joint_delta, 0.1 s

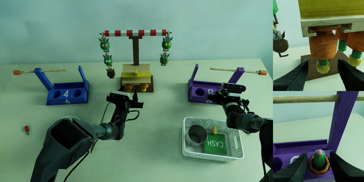R joints -10 115 -47 2 -35 -2, 471 -399 83, 87 -19 -45, -20 -98 1, 43. L joints -38 134 -63 -28 -61 11, 485 33 84, 96 -24 -13, -24 -97 -1, 58. Camera 16 -12 766, 56 1 -83, 0 -100 -2

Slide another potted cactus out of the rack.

R500494504501504500501 L500497504502500497499
